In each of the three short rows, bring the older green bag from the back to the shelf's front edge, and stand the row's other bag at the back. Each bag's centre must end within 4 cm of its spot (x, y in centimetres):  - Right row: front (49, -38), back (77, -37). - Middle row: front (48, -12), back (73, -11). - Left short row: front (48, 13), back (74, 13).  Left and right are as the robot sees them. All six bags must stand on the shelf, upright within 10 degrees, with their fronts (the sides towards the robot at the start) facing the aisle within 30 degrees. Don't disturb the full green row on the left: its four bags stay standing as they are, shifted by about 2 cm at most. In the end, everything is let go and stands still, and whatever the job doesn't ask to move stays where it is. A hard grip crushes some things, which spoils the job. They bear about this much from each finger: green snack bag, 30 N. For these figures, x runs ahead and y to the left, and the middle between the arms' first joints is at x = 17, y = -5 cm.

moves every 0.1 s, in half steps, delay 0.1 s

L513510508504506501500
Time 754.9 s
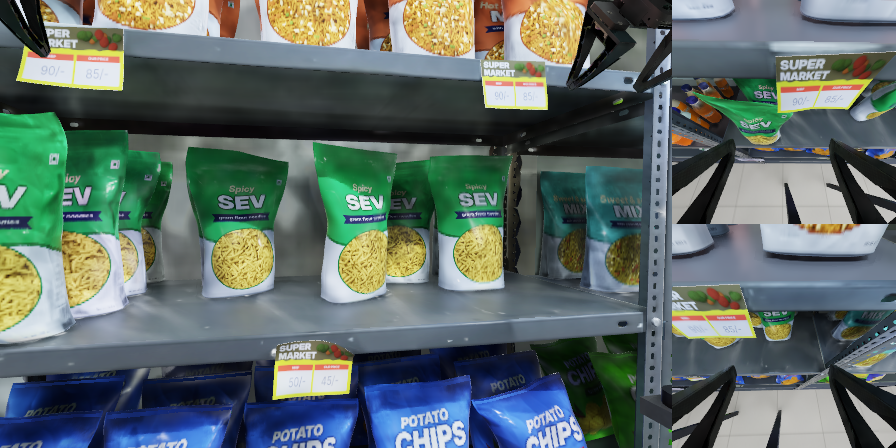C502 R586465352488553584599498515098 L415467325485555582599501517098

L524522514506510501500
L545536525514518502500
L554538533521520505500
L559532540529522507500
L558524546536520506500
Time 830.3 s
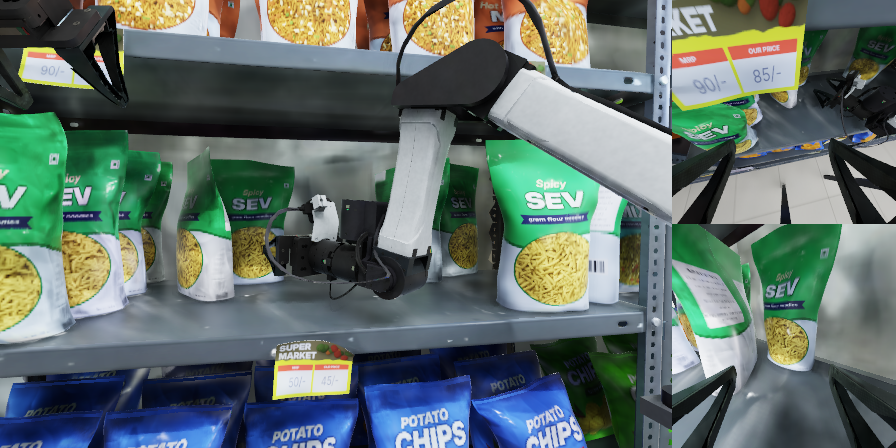C502 R478520398433494574574500567098 L432478330501555584600501498097

R639424441497542495500
R645432438495538495500
R646438436493534495500
R644448436491532494500
R644462436489530492500
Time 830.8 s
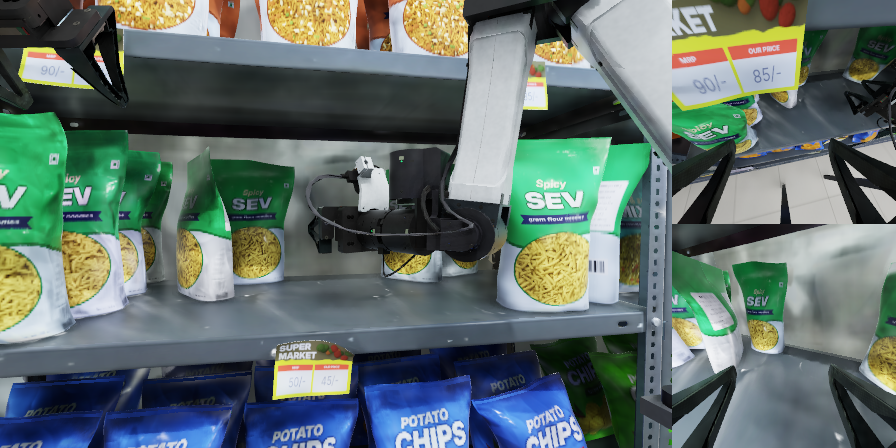C502 R501510385447501585585499553098 L432478330501555584600501498097

R637474439485526492500
R633484442483524491500
R620492448483522491500
R611506453481522489500
R602520457480520485500
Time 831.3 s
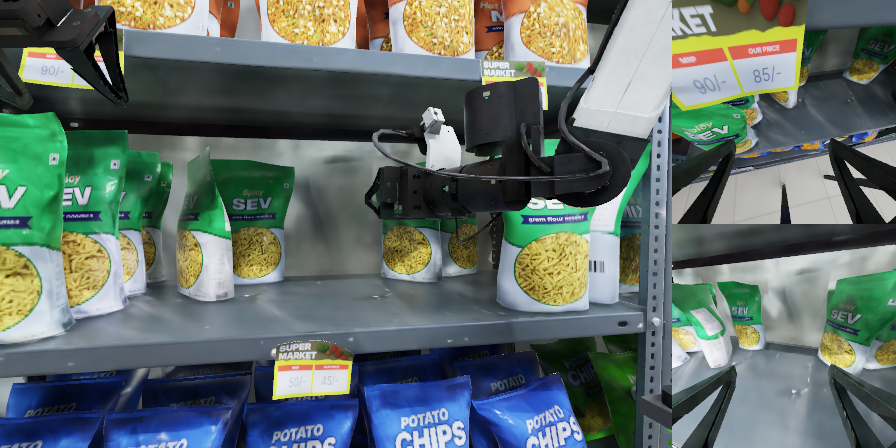C502 R523499372457504590590501543098 L432478330501555584600501498097

R597528461478518482500
R593532462477516480500
R593538464475516480500
R592542468473516478500
R591546472471516477500
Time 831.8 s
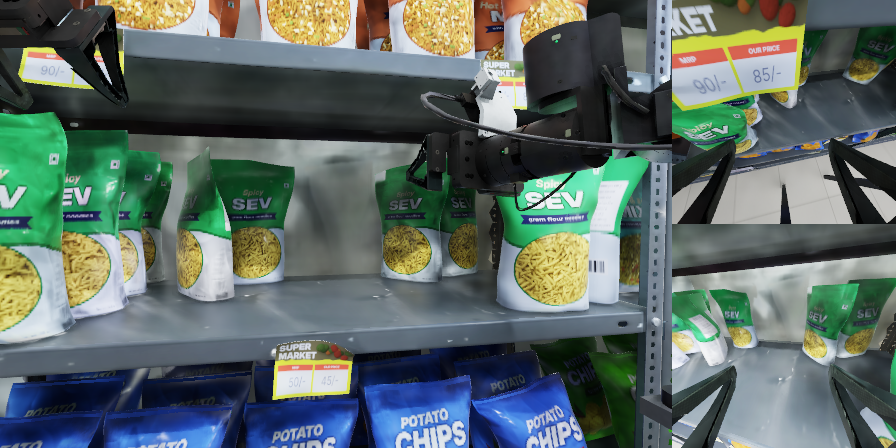C502 R537492365462508592593504537098 L432478330501555584600501498097

R595536474469518477500
R593516474471516479500
R601492473467516481500
R608484470458516481500
R604484470454512483500
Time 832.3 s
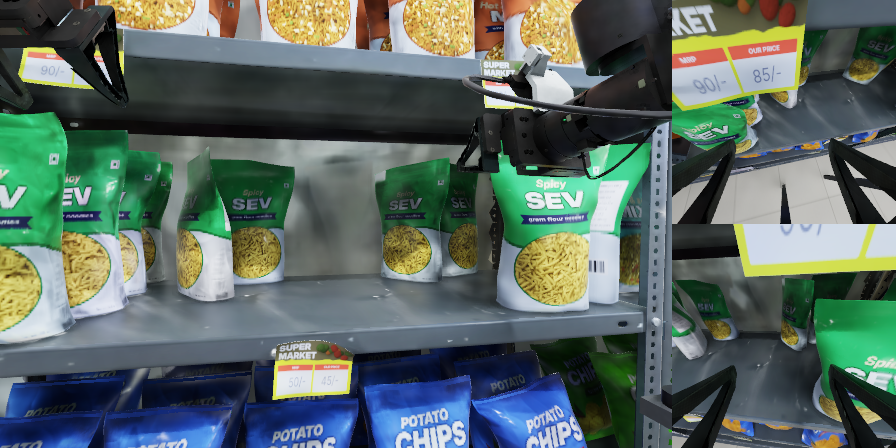C502 R558486362478523595598501522098 L432478330501555584600501498097

R591492464452506484500
R571502459454500487500
R551506459453494489500
R533508461459490491500
R522506463466488495500
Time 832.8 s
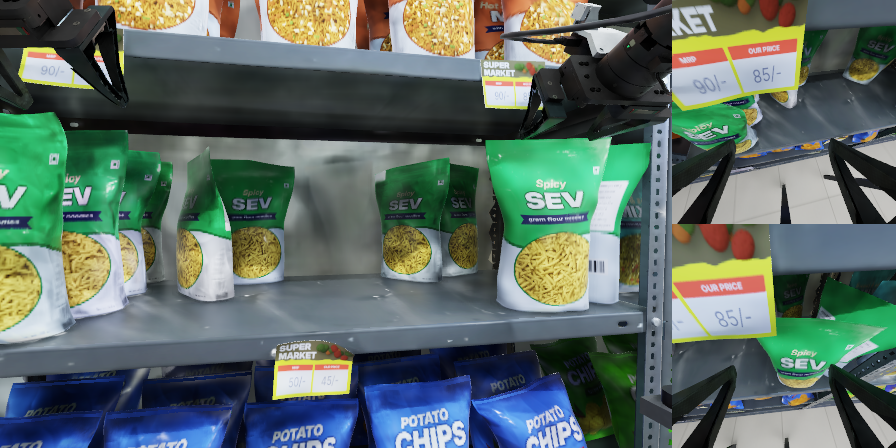C502 R577478359493542590600500508098 L432478330501555584600501498097

R503512466478486497500
R490514472486484498500
R486514475492486497500
R489508482496490497500
R494502485498494498500
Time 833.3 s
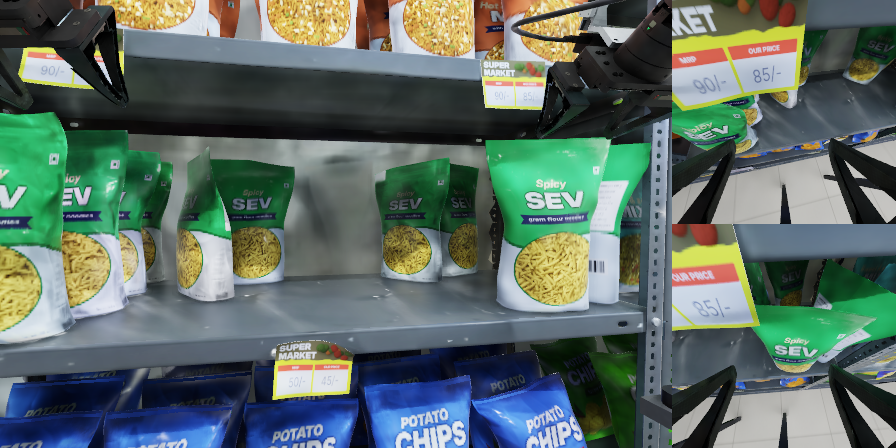C502 R579479357491553584599500511098 L432478330501555584600501498097

R498500488
R498498489
R497496491
R499496494
R501496496
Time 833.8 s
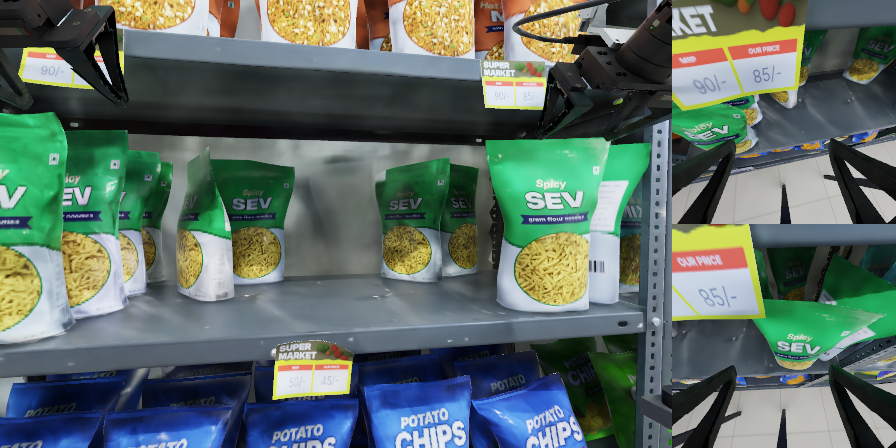C502 R578479355489554583599500513098 L432478330501555584600501498097

hold
hold
hold
R508494499498502500500
R514490498496504499500
R512490498
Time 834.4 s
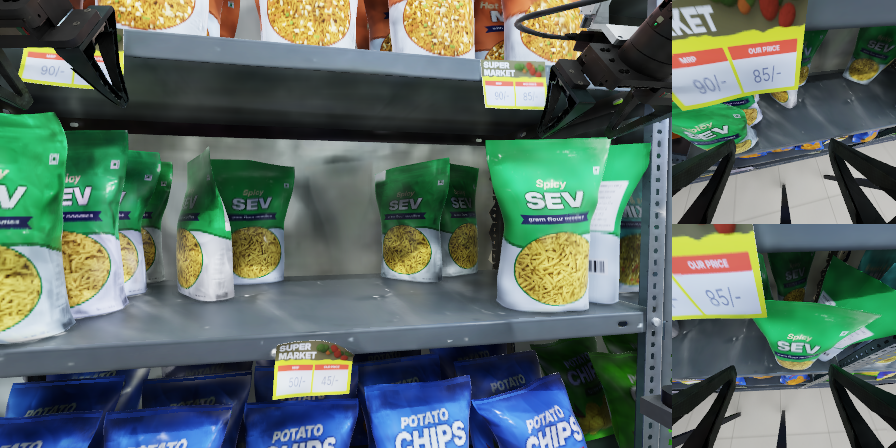C502 R579478355490553584599499513098 L432478330501555584600501498097

hold
R497512504492496501500
R495514503492496501500
R497512506494498501500
R499508504
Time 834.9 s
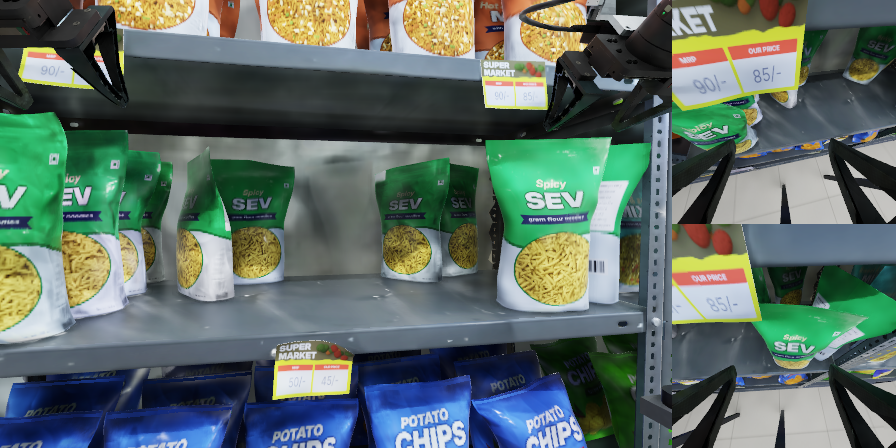C502 R580477354490555583599499512098 L432478330501555584600501498097

R500504502
hold
L514502504502506500500
L527506506506510499500
L552512514512520500500
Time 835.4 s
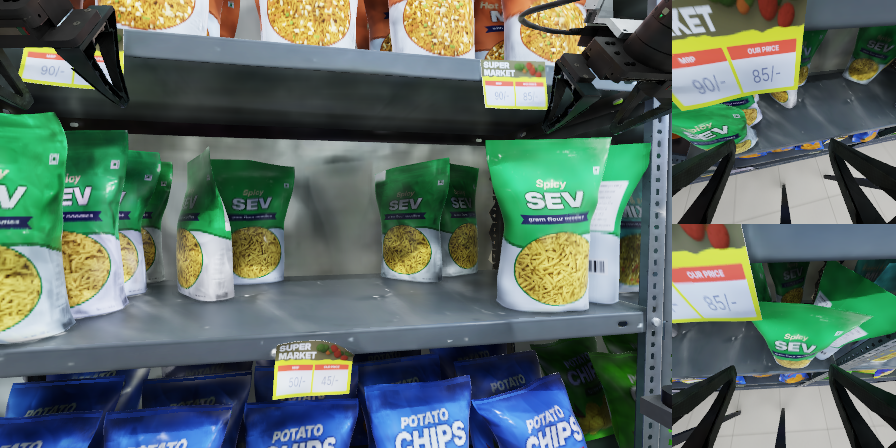C502 R580478354490555583599500513098 L433478330502555584600501497097

L566518520519524497500
L582518531525528496500
L590514543532528493500
L605510553534530489500
L608504562537530486500
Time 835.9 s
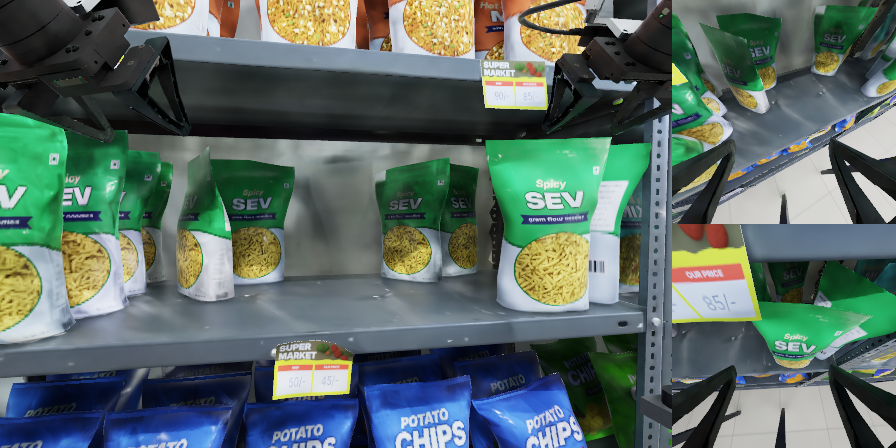C502 R580478355490555583599500513098 L454487333528548583595502467097

L615496569537530482500
L622498574535534481500
L627492571534536479500
L631484565536540477500
L635474558537544473500
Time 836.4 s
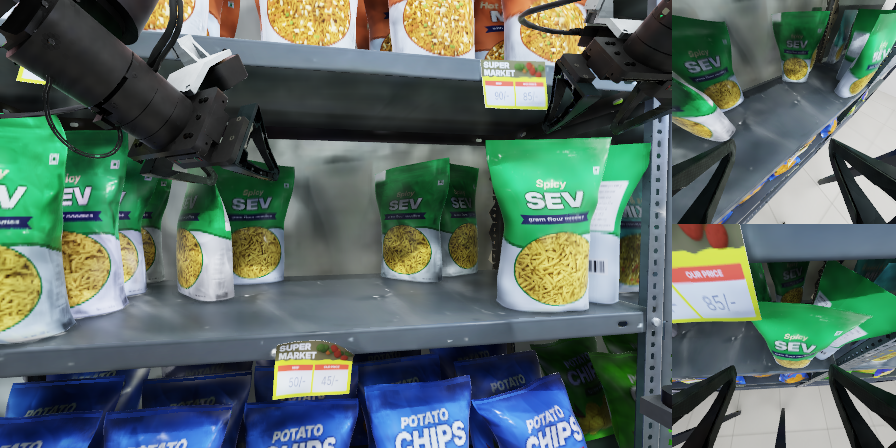C502 R580478355490555583599500513098 L473496344545540580587501450097

L638468550537546473500
L639470544535548473500
L641462542535550471500
L647456545535552471500
L652444548535556469500
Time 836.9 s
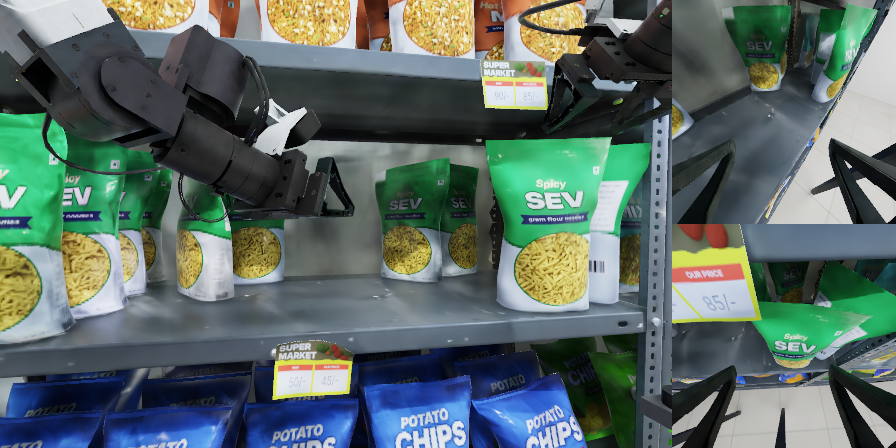C502 R580478355490555583599500513098 L499507357567532566571497429097

L657444547533558469500
L658458541529558470500
L656474535524558473500
L653488528522560475500
L646496523518556478500
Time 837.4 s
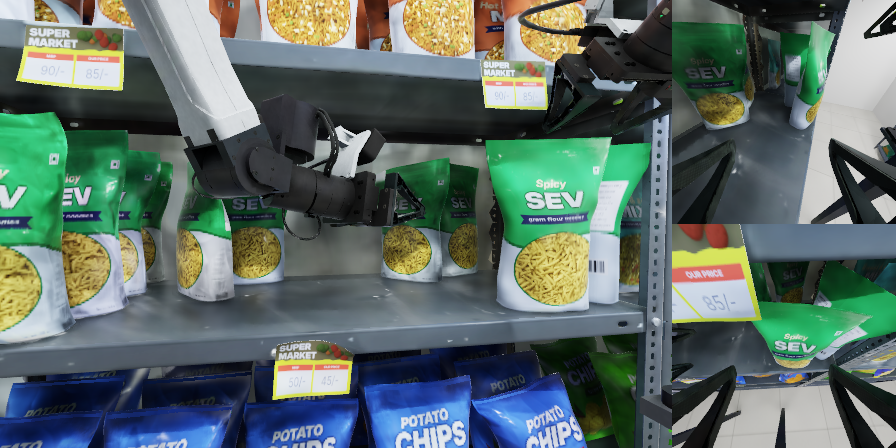C502 R580478355490555583599500513098 L528506370588514546546498411097

L641504520513554480500
L624508507508546485500
L609512501506540489500
L580516490501530492500
L562520490499524496500
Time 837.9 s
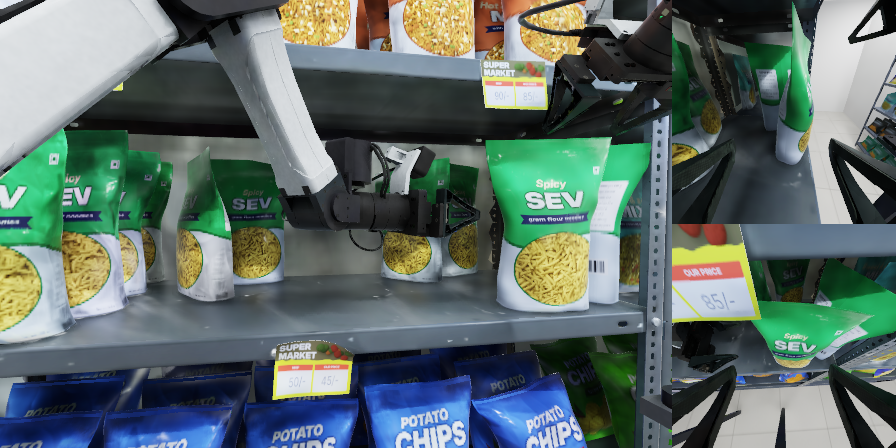C502 R580478355490555583599500513098 L551506377597502525525502403097

L539526486494518499500
L525524486494514501500
L515524484494510501500
L514522486493510503500
L512524486493508503500
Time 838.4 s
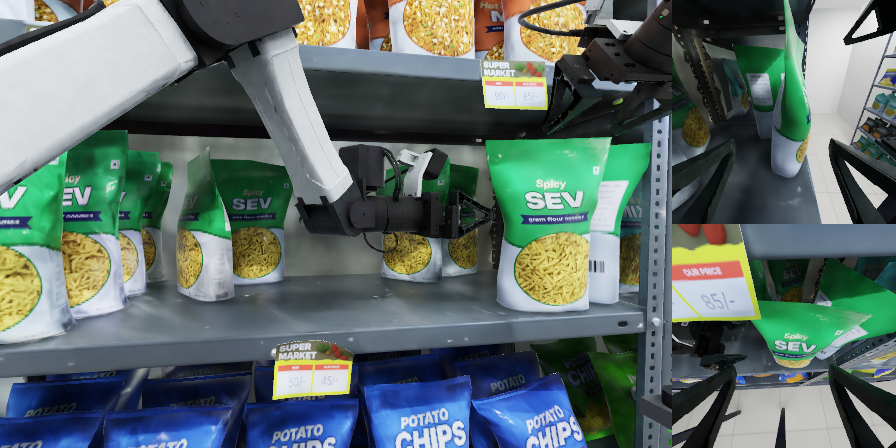C502 R580478355490555583599500513098 L554506377598500521521502402097

L514522486493508503500
L512524488493506503500
L507518491496506501500
L503510496
hold
